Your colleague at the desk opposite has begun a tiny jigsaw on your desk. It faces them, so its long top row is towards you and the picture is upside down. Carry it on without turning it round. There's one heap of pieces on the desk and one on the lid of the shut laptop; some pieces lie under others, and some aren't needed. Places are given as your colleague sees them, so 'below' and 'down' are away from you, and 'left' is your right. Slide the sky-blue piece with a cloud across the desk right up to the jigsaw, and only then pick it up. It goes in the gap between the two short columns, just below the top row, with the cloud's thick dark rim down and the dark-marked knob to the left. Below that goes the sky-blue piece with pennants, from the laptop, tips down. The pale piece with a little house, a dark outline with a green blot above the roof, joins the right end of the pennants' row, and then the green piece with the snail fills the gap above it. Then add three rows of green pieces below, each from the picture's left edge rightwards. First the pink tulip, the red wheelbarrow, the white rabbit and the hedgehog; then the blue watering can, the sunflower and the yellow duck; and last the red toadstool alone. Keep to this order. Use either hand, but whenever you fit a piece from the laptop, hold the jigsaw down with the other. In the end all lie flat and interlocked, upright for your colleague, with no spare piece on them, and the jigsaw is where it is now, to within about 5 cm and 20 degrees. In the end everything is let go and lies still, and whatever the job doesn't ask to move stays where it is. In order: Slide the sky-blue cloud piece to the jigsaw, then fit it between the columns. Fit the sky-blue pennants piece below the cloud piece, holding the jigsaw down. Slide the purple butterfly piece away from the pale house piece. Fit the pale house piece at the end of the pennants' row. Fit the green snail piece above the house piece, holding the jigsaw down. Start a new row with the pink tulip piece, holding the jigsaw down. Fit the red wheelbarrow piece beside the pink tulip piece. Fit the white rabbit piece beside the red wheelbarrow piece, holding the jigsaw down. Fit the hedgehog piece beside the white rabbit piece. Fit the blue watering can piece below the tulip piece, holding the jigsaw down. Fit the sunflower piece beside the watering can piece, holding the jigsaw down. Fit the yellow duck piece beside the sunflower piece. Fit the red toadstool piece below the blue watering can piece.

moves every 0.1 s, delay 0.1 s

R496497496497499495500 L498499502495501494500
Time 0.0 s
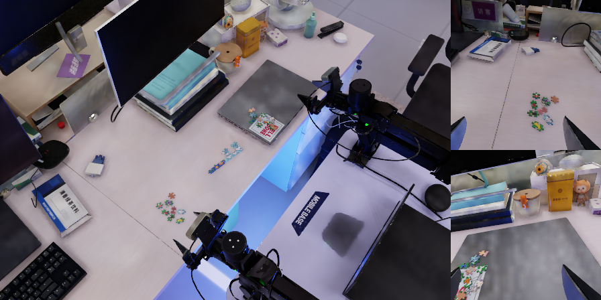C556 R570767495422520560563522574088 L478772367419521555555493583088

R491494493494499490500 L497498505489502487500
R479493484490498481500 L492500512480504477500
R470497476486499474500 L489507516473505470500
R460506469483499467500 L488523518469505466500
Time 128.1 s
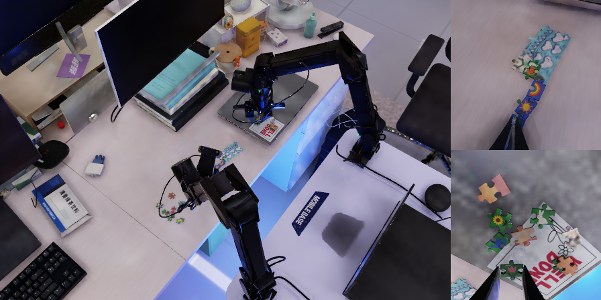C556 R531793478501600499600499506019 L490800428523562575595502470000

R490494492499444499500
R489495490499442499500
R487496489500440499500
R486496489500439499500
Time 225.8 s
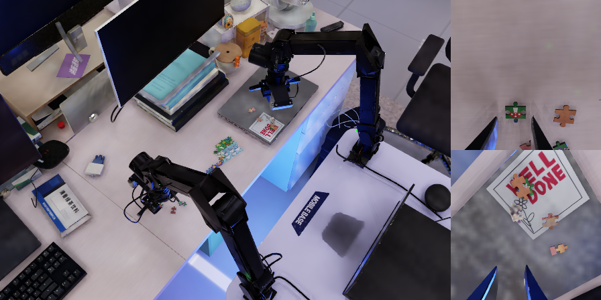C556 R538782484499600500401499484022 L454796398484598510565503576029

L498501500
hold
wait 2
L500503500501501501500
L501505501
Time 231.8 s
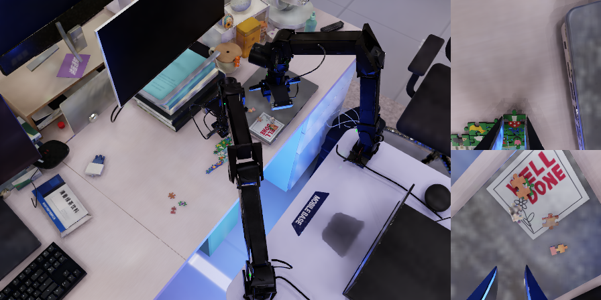C556 R538782484499600500401499484022 L503796463486598514578502563019

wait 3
L501500500501500500507
L501500501
hold
hold
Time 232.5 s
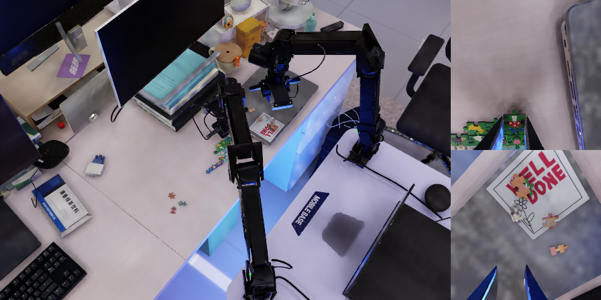C556 R538782484499600500401499484022 L504796463486598514578502563019

L500502500
L500503500
L500503500
hold
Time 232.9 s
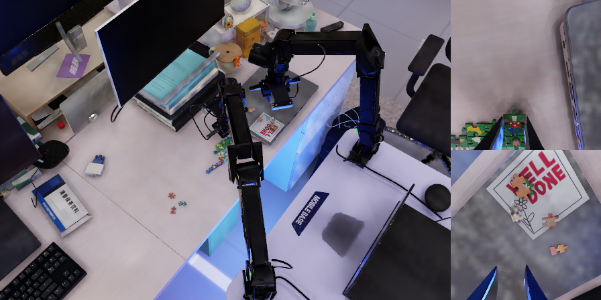C556 R538782484499600500401499484022 L504796464486598515578501563019

hold
hold
hold
hold
hold
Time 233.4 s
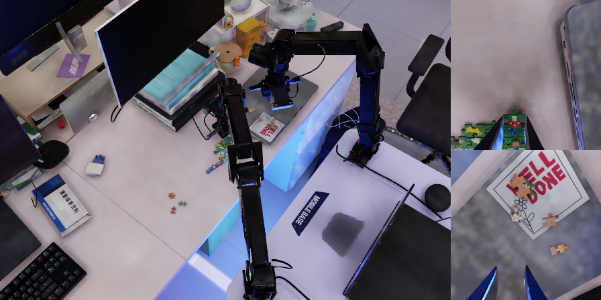C556 R538782484499600500401499484022 L504796464486598515578501563019

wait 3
L500500500
L499500499
L499499499
hold
L499499500
L499499501
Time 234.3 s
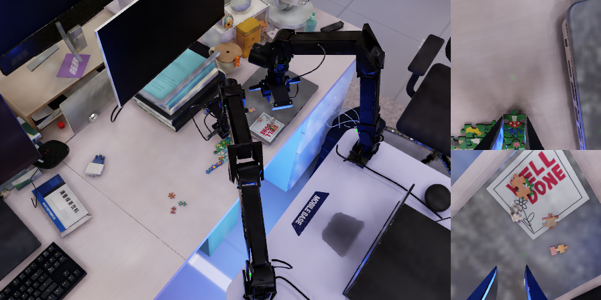C556 R538782484499600500401499484022 L504797463487598514578501563019

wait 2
L499502499
L500501499
L500501499
hold
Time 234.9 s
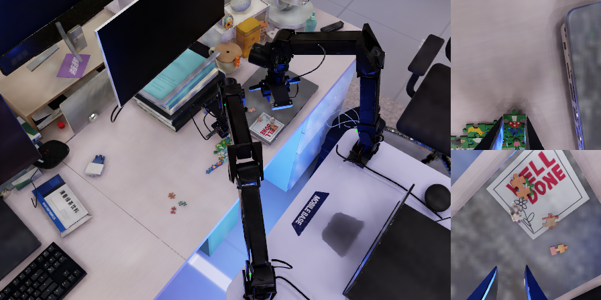C556 R538782484499600500401499484022 L503796463486598515578501563019

hold
hold
L500502500
L500503500
L500503500
L500502500
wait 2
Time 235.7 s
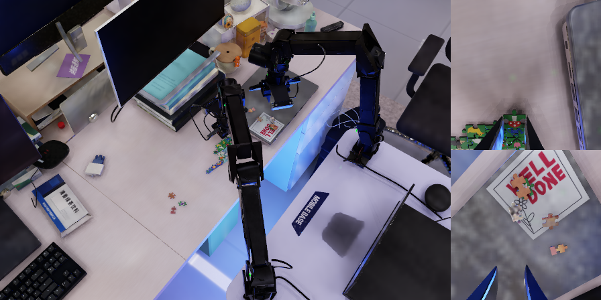C556 R538782484499600500401499484022 L503797463486598515578501563019

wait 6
L500500500500499500514
hold
L500500500500500500496
L500500500499500500491
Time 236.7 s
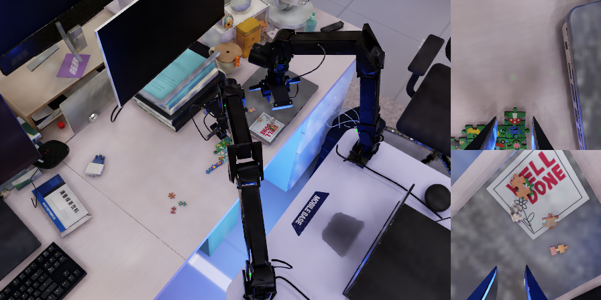C556 R538782484499600500401499484022 L503797463486598515577501563029

L500500500499500500495
hold
hold
hold
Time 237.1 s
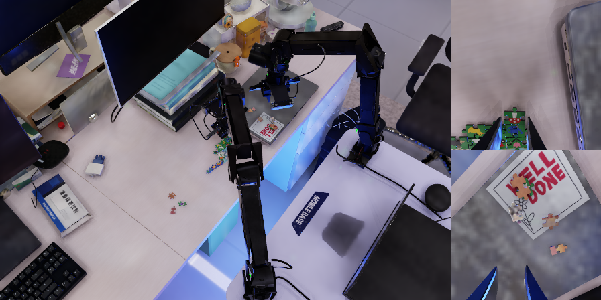C556 R538782484499600500401499484022 L503796464487598514577501563022

L500497500
L500492500
L500493500
L500497500
hold
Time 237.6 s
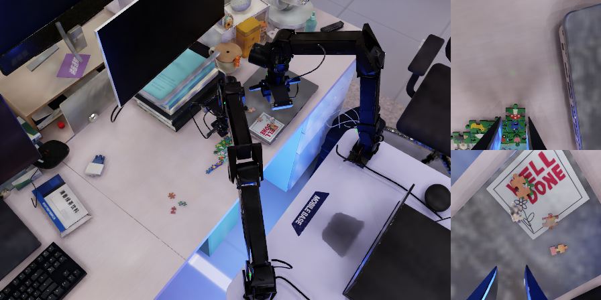C556 R538782484499600500401499484022 L503795464487598514577502563022

hold
hold
L499479492502506502540
L497459483504512503540
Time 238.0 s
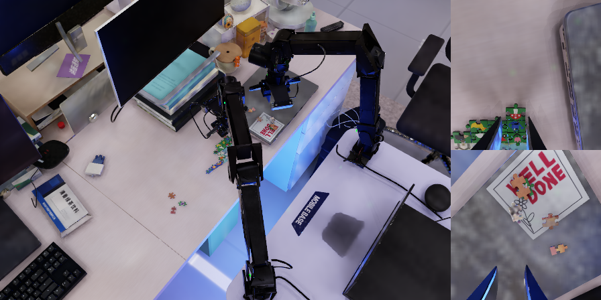C556 R538782484499600500401499484022 L503795463487598513578502563028

L491452464509523505540
L486457450513530506533
L484475443514535506521
L484485445515537506509
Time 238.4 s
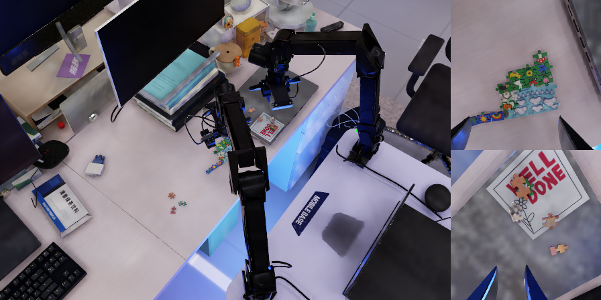C556 R538782484499600500401499484022 L501781444488596524592501540082

L489495461513531504500
L494500478511524503500
L499501494508515502500
L501498501504507501500
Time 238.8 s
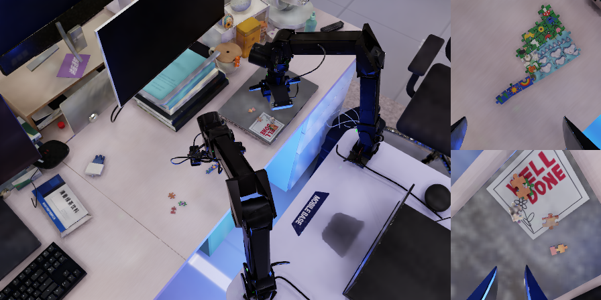C556 R538782484499600500401499484022 L495781427495592538600502509086

L501495505503503500500
L501496504
L501497503
L501497502
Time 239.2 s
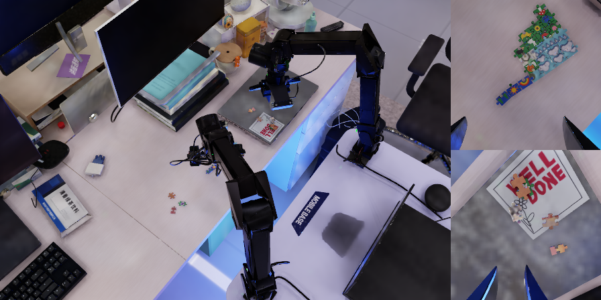C556 R538782484499600500401499484022 L495781428496592540600502505086

L501498502
L500498502
L500498501
hold
